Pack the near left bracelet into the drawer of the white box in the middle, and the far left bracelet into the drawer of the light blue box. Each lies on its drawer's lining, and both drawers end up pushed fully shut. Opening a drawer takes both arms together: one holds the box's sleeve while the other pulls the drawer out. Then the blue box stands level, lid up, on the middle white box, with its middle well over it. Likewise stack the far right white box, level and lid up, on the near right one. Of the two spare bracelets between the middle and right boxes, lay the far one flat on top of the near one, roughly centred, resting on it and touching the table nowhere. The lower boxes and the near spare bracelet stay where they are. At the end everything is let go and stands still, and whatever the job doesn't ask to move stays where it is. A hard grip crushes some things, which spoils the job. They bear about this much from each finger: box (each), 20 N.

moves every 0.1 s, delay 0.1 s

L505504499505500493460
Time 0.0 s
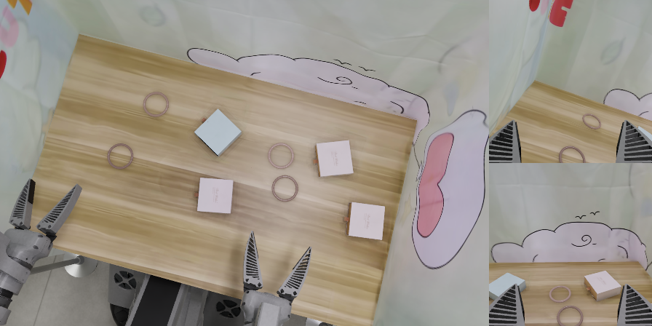C582 R521745239525535590596500473119e458705088 L394749272523538589595470488119e369704110

L510507498510500487460
L517515496511501482460e489502503
L525518497510502478460e482516511
Re507500496 L540521501503507479461
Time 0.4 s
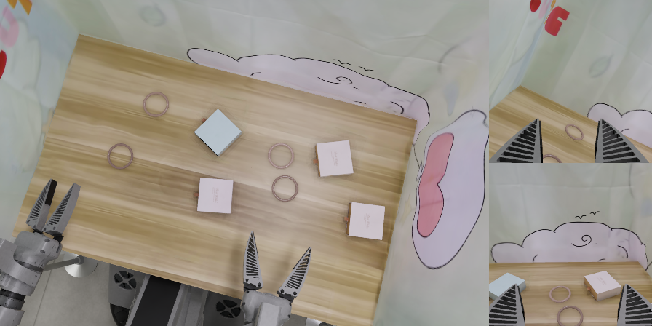C582 R521745239525535590596500473119e459705088 L400752271530521593586453482054e368705111

Re508500496 L550521506497511481485
L556519508492514484500e472531530
L556518509489515487500e469532534
L558517509487517491500
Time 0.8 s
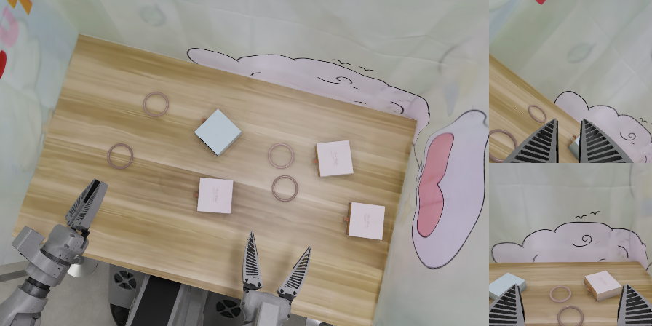C582 R521745240525535590596500473119e460705087 L419761273548516586568431476026e361716120

L557517510486517493500
L558515511485518494500
L557514511484519495500
L557512512484520498500
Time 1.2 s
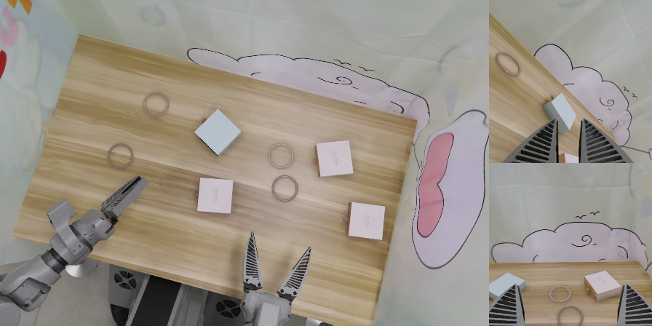C582 R521745239525535590596500473119e460705087 L442769275569528567554418479026e357730139

L556511513485520500500
L554508514486520501500
L552508514485520502500e519518600
L550506514487521505500e512503605
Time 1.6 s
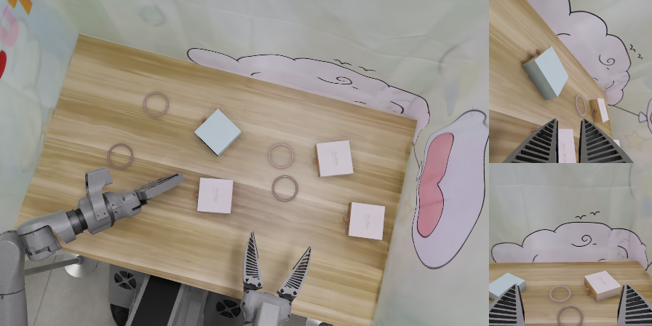C582 R521745239525535590596500473119e460705087 L464776277583541537549414486026e363744172

Re506500497 L541510515489521509500
Re506500497 L535507514492520511500
L529505514494519514500
R496505511498493503500 L519504513498518517500e507451590
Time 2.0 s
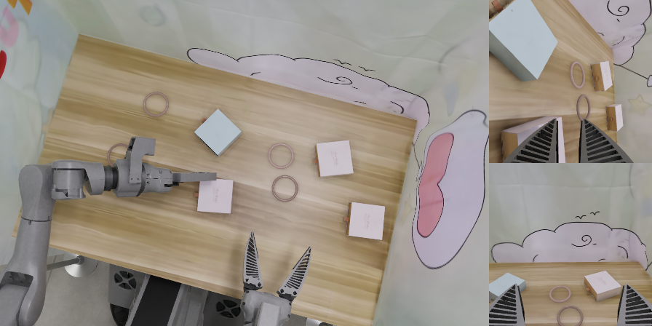C582 R521745239525535590596500473119e463707087 L483781278583555503555418485026e369739212

R493510522496485506500 L513501512502518518500e512444581
R489510533495480508500 L502500515506515519500
R488510538495478509500 L500496512508514519500
R488510540495477509500 L498494505509514519500e511435551
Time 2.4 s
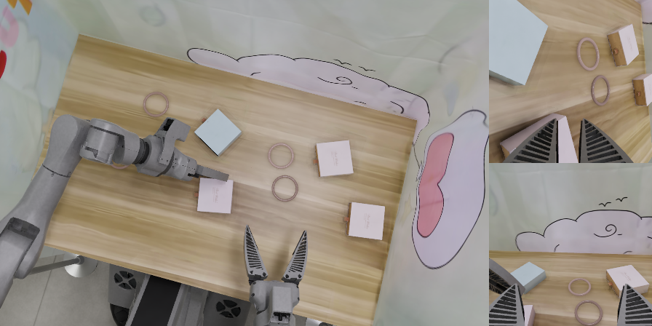C582 R518750247502543590599509494119e477723098 L488785277564575484568435468026e375719241

R490509541495477509500 L491493511512512519500
R492510539495476507500 L487490515514511518500
R494510537495476506500e583500557 L489488510515511518500
R491512533496476505500 L488486509516511517500e522428522
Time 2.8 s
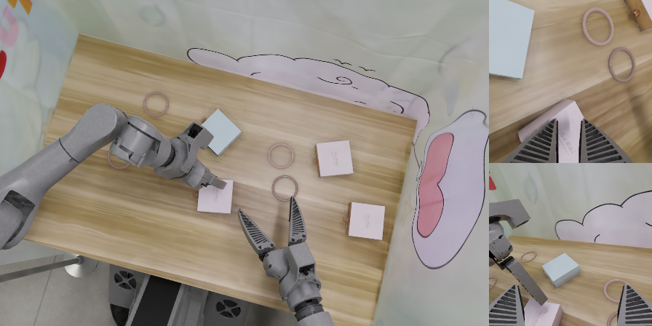C582 R512757261466547581594524525119e509737122 L484787274537592485574461445026e382695256

R493511531497476502500 L489483510517511516500
R492512526499475499500 L490482507517510515500
R495511523501475497500 L491484501518511515500
R495511517503476494500 L490484500520511514500e542430491
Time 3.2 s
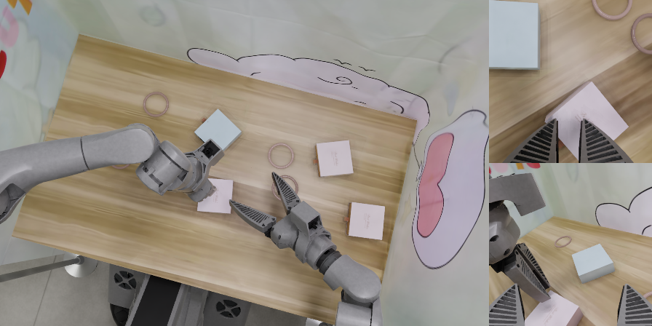C582 R504765270436548560577532556119e531732142 L476786273511599501570493429026e394670261

R496509514506477492500 L491484497521510513500e548432481
R492509508508478490500 L494485494523508509500
R491508504510479489500e518482525 L495490490525508506500
R488510497511480488500e518482515 L496498488519512497500e527462475
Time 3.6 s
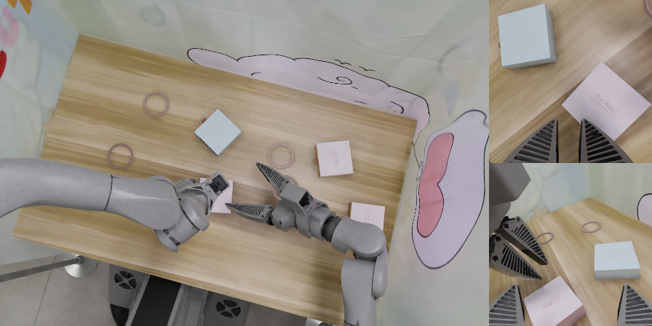C582 R497772271424552539556521581119e539728157 L470784270495595530559527424026e409648255

R493509496512481486500 L500501489513516489500e503476490
R489511492511481486500 L497503491502519490500
R486512491511480487500 L496504493494522494500
R486511491511482489500e510488507 L494501500493521498500
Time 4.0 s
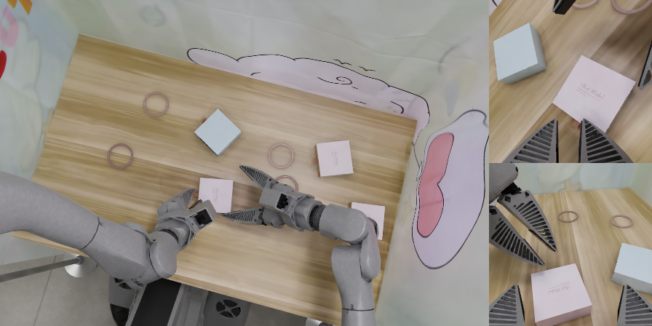C582 R492779267425562525532500595119e543723162 L469786266515591540542531415026e412637250

R486508493510484491500e513485506 L492500501493518501500e483483499
R495503498508489492500 L494500502494514502500e490487498
R497501501506492494500 L496498505497510501500
R498501501503496497500 L497499504499505500500
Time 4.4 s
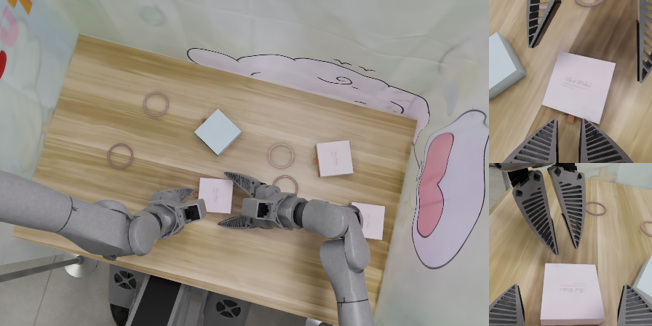C582 R487783263429568517511487598119e545720164 L467786265523594526520522404026e405632251

Re506493501 L498499502
Re506493499
R504496503
R502497502
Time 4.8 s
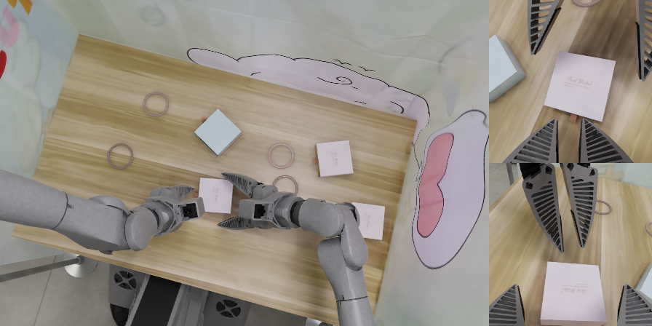C582 R486784263430569516508485599119e546719164 L467786266523594525518521404026e404631251

R501498502
R501498502
hold
hold
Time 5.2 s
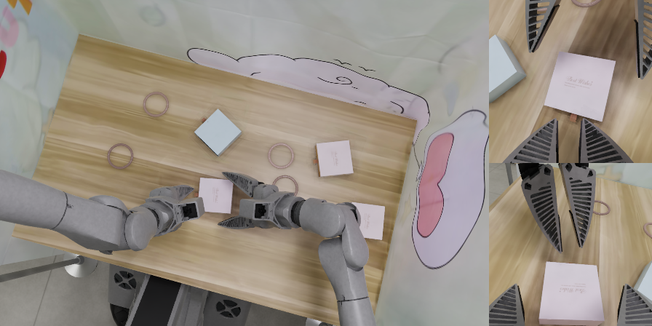C582 R486783263430569517509485598119e546719165 L467786266523594525517521404026e404631251

hold
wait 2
R494513502496500498495 L500507502497505502500
R490526504492500496495 L500513503494511503500
R488528507493500496500 L499518506493514504500
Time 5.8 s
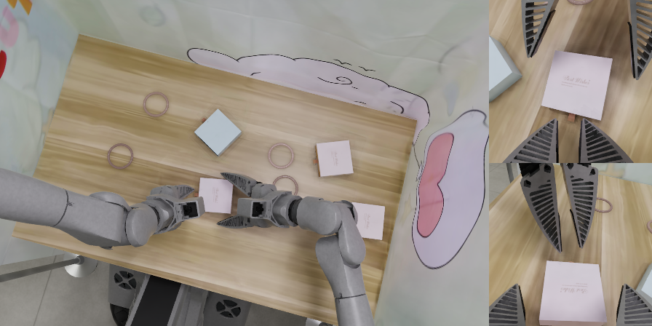C582 R485787263431571514508488599115e546720166 L467788266523595521512519402026e405632251

R488525509495501497500e494501520 L498522505492515504500
R493514505497501499500e502494512 L501526504495511503500
R502500508 L503528503497506502500
R504498504500501499495 L503519498498503501495
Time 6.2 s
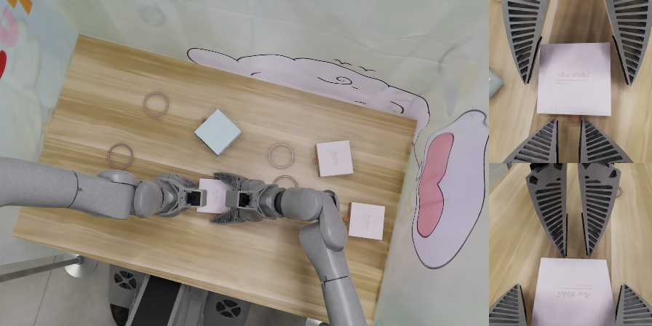C582 R481795265433573510508494600114e543721173 L467796268521597509493511401026e407637252

R502501500500500499495 L502508498499501500495e499509504
R501501500500500500495 L502502498500500500495e497504503
R501501500500500500495 L501501499500499500495
R501501500500500500495 L501501500500499500495
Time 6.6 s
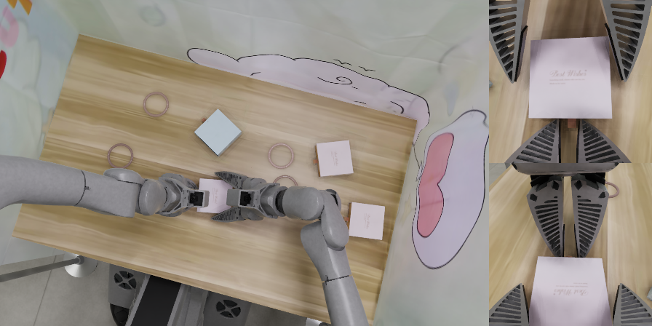C582 R481795265433574510508494599107e544720173 L467800268521598508491510401019e408641253

R500501500500500500495 L501500500499499500495
R500501500500500500495 L501500500500500500495
R500500499500500500495 L500500499500500500495
R500500499500500500495
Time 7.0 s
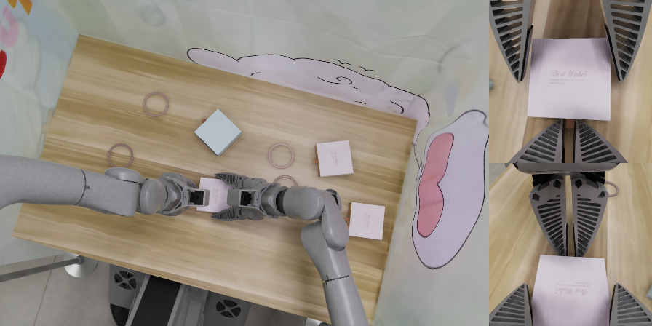C582 R482795265433574510508494599099e544720173 L467800268521598508492510401011e408641253

R500500500500500500495
R500500500500500500495
R500500500500500500495
R500500500500500500495
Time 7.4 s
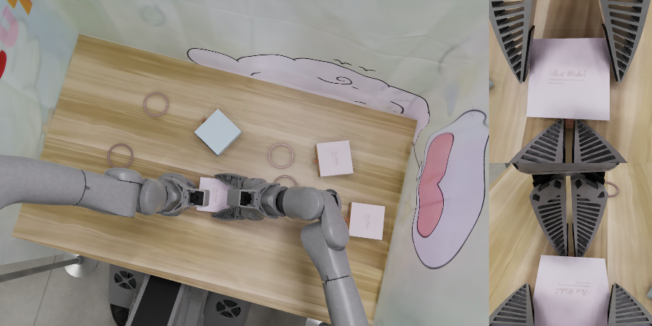C582 R481795265433574510508494599095e544720173 L467800268521598508492510401010e408641254

R500500500500500500495
R500500500500500500508 L489500500
L477500501
Re507492502 L469500502
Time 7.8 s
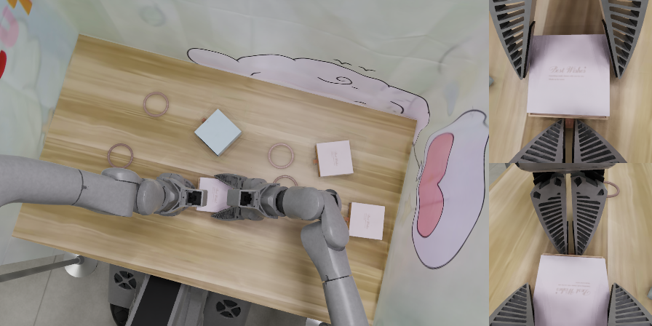C582 R481795265433574510508494599095e544720173 L465800268521597508492510401009e407640254

Re508490503 L466500502
R500500500 L500500500
R500500500500500500500 L500500500
R498504497499500500495 L494501500
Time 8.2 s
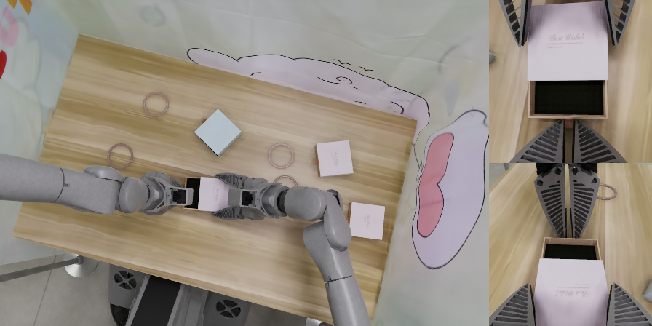C582 R481794266433573511509494599093e545719173 L458800269521598507492509401010e402639255

R499502499499500500495 L493501501
R499502499500500500495 L499500501
R499502499500500500508
R500502499
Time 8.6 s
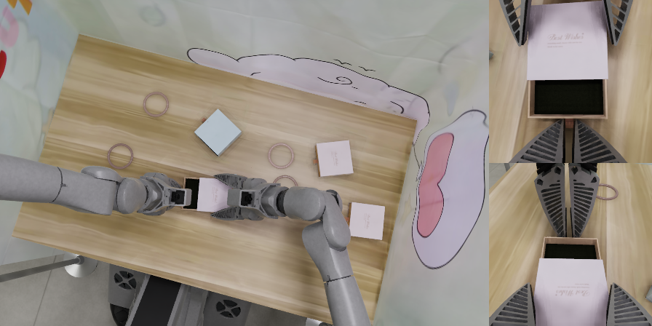C582 R481794265432573510509494599092e544719173 L457800268521598507492509401010e401639255

R500502499
R500502499
R500502499
R500502499
R500502499 L491500502
R500502499 L483500502
R500502499 L479500502
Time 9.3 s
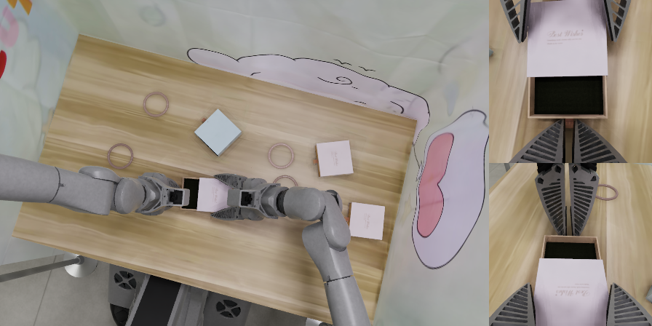C582 R481794265432573511509494599092e544719173 L454800269521598507492509401010e400639256

R500502499 L480500502
R500502499 L484499502
R500502499 L487499502
R500502499 L494499502
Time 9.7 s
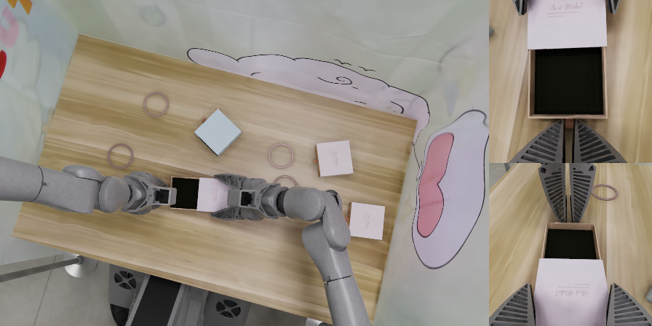C582 R481794265432573511509494599092e544719173 L447800269521598507492509401010e396637256

R500502499 L497499501
R500502499 L497500501
L498500501
L498500502
L498500502
L498500501
L498500501
L499500501
L499501501
hold
L499500501500500500507
L499500501500500500507
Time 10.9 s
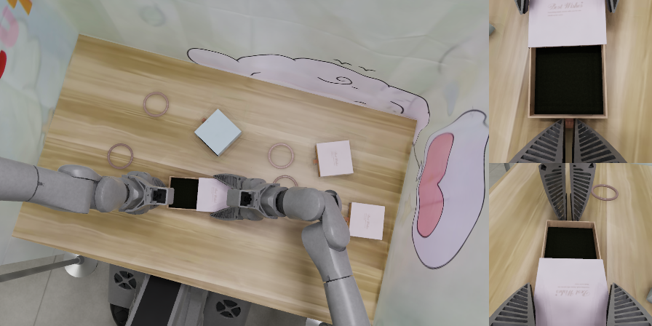C582 R481794265432573511509494599092e544719173 L446800269521597507492509401010e394637256

L500500501500500500505
L503499500
L503499499
L503500499
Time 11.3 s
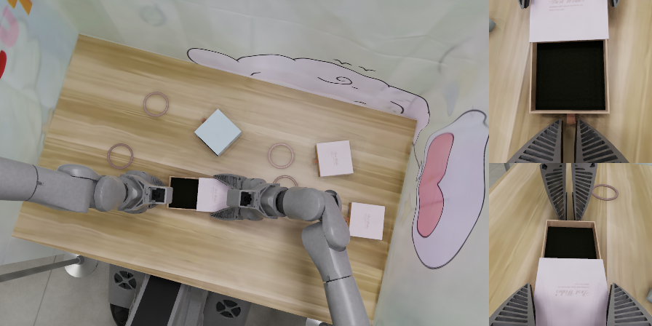C582 R481794265432573511509493599092e544719173 L445800270520598508492509401015e394636256

L496484501500500501500
L489468504
L471475516499499505500
L455492526497497509500
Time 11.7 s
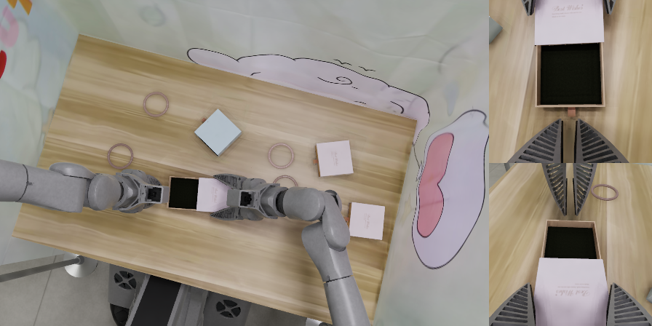C582 R481794265432573511509493599092e544719173 L442794270519598506491508401015e392632255

L448501531497497511500e490502502
L449503530498497511500e489507505
L452506524497497510500
L457507521497497509500
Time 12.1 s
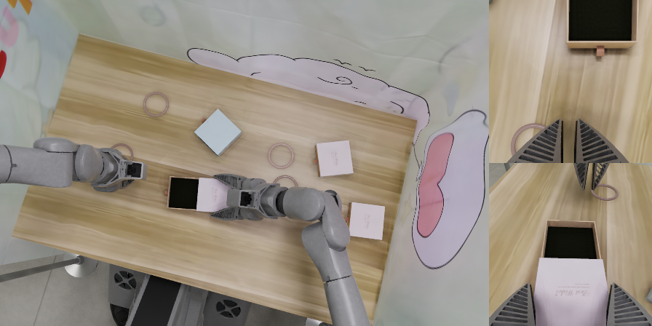C582 R481794265432573511509493599092e544719173 L422793281504600503494503400015e389631255

L472510515498498506500
L484513508499499503500e496515507
L493510501e494511505
L495505498
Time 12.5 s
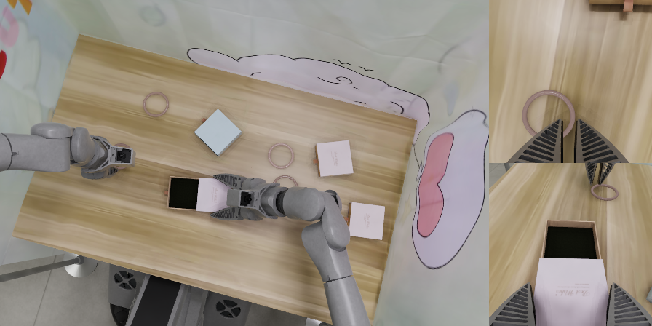C582 R481794265432573511509493599092e544719173 L413797287497600501495501400015e389635256

L498502499
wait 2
L503503499
L505505499
L506506499
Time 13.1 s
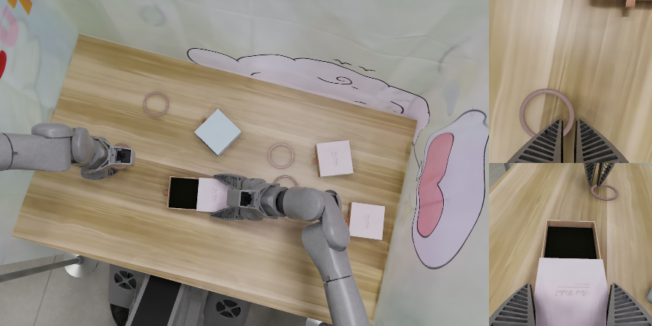C582 R481794265432573511509493599092e544719173 L413798287497600500496500400015e388637257

L504505499
L502505499
L500506500
L500506500
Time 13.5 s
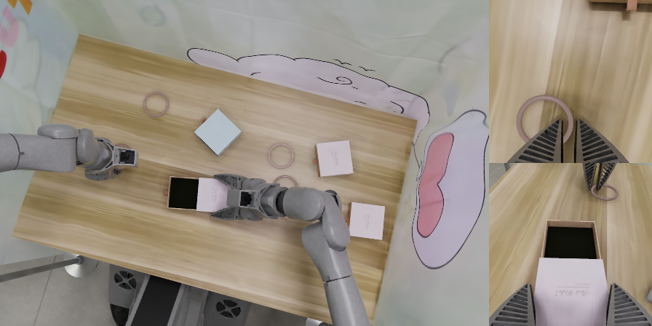C582 R481794265432573511509493599092e544719173 L414800286497600500496500400015e389638258

L501505500
L502505500
L502503500
L502501500e496503501
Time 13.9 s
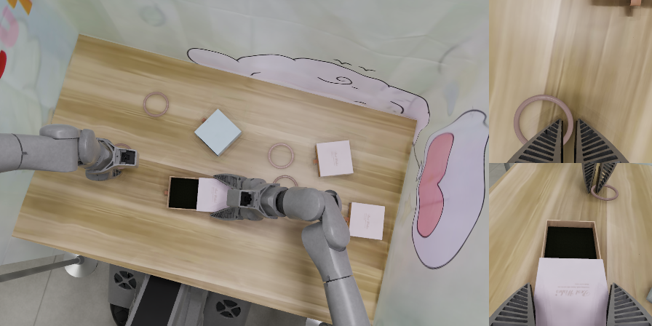C582 R481794265432573511509493599092e544719173 L413802286496600500496500400015e390640258

L502501500e496502501
hold
hold
hold
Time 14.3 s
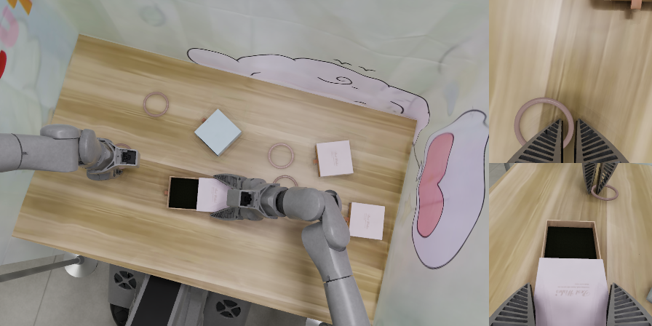C582 R481794265432573511509493599092e544719173 L414802287497600500496500400015e389640258

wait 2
L500500500
L499500500500500500495
L499500500500500500495
L500500500500500500495
L501500500500500500495
L501500500500500500495
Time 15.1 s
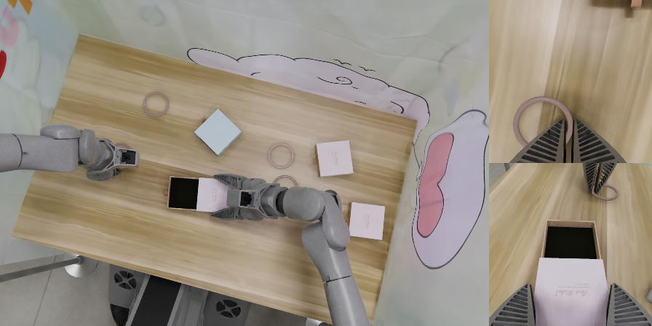C582 R481794265432573511509493599092e544719173 L414802287497600500496500400007e389640258

L501500500500500500495
L500500500500500500495
L500500500500500500495
L500482500500500500508
L500465500
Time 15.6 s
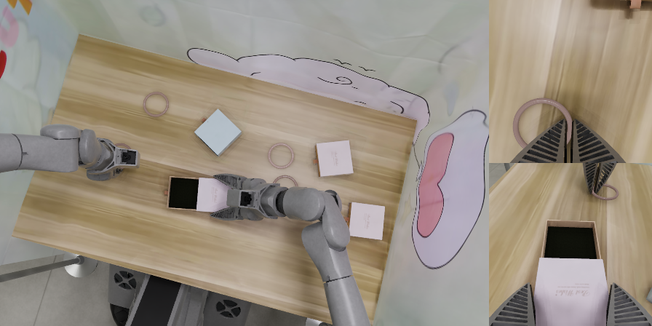C582 R481794265432573511509493599092e544719173 L414801286497600500496500400006e389639258

L506452499501503501500
L511447497501506501500
L525456488500513503500e508472485
L536468482499520505500e522482487
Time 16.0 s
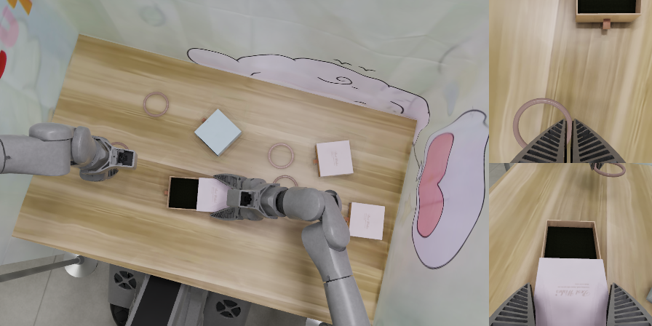C582 R481794265432573511509493599092e544719173 L418784284495600500489500401006e389627253

L540483474498523506500
L541491474498524506500
L543494474499524506500
L545496473499525506500
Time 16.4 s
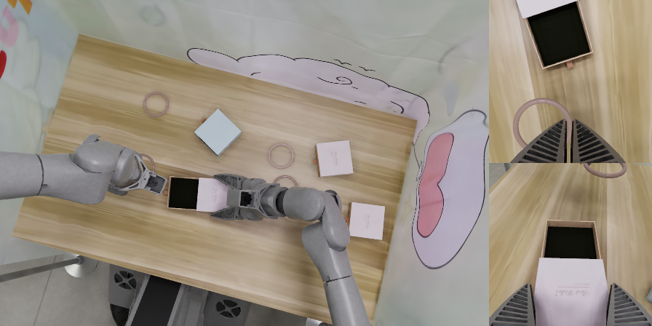C582 R481794265432573511509493599092e544719173 L434776275488599501459496409006e402623247

L543502473498525506500
L543507473498524506500e538516488
L528522481498515504500e525526500
L510537489499506502500
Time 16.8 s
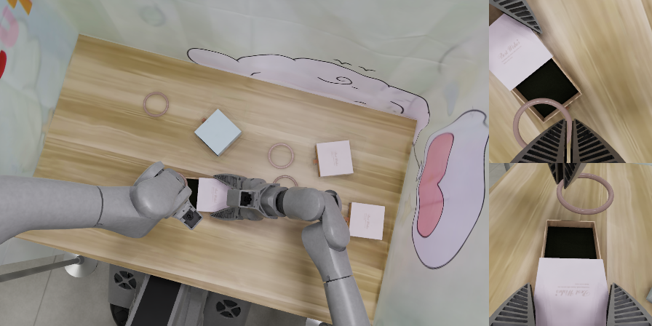C582 R481794265432573511509493599092e544719173 L452777265482598504432490427006e418627242

L500535495
L499526497
L499513500
L499505500e498506504
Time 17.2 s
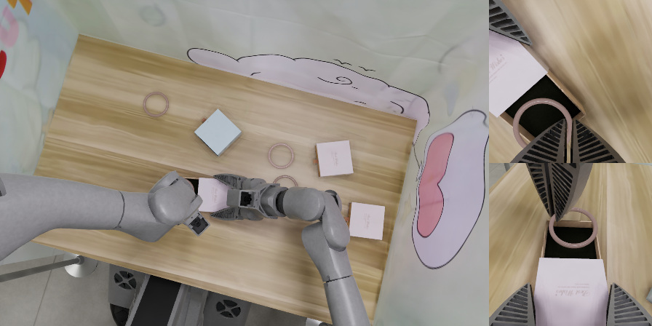C582 R481794265432573511509493599092e544719173 L453788263481598504430489430006e422636244

Le497503503
hold
hold
hold
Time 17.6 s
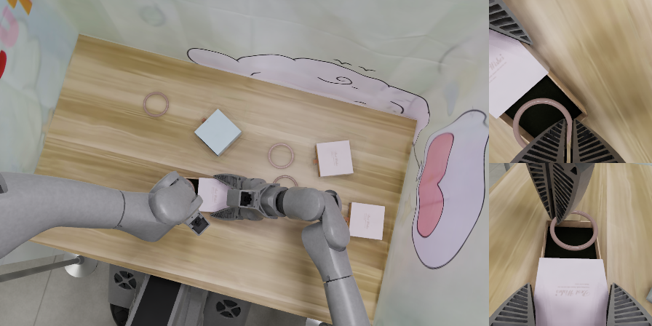C582 R481794265432573511509493599092e544719173 L453789264481598505430489430006e422638245

L500507500
L501512501
L502511500
L504508500
L504507501e499510504
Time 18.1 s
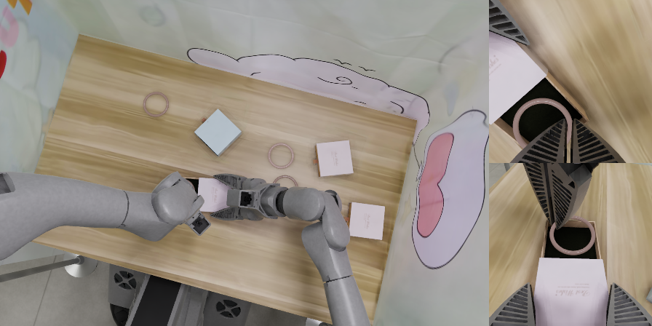C582 R481794265432573511509493599092e544719173 L453793263480598504430489430006e422640245

L504507501499500495500e487506511
L503507499499499492500
L503506499499499491500
L502505499499499491500
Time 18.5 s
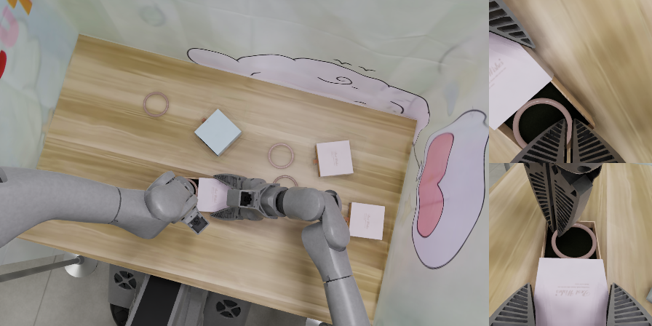C582 R481794265432573511509493599092e544719173 L455795264487599504429494430006e418641249

L501506499499499491500
L500505499499500493500
L501502499499500497500
hold
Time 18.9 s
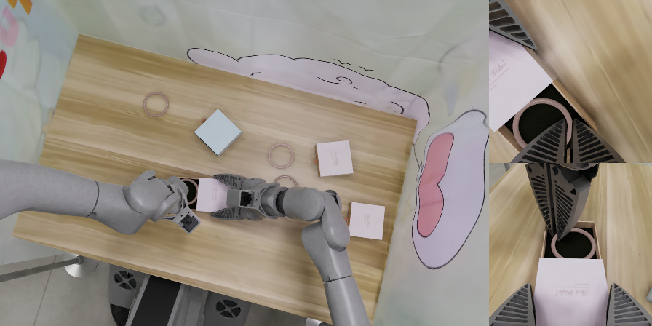C582 R481794265432573511509493599092e544719173 L456797264497600503429500429006e411641253

hold
hold
L500501499500500500514
L500501499500500500507
L500500500
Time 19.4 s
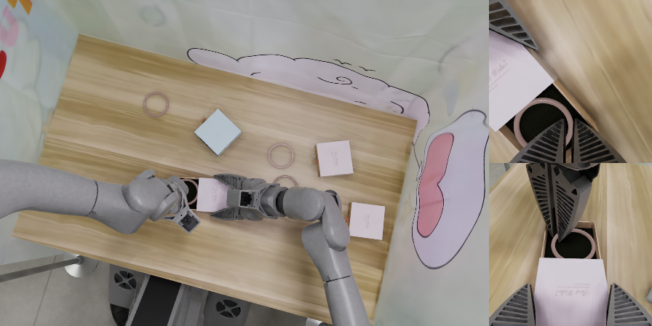C582 R481794265432573511509493599092e544719173 L456797264498600503429501429011e410641253

L500500500
hold
hold
hold
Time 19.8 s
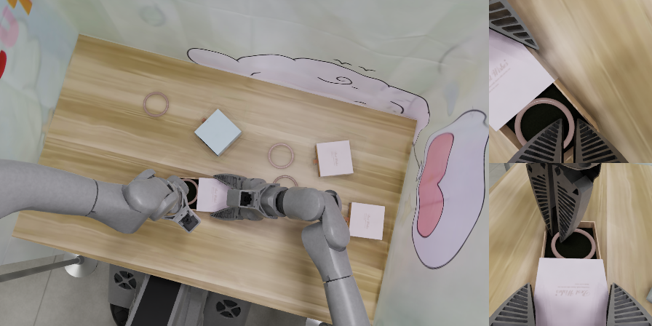C582 R481794265432573511509493599092e544719173 L456797264498600503429500429013e410640253

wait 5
L500488500
L500476500
L496480504498491499508
L490491508496482498508
L486496512496477498505
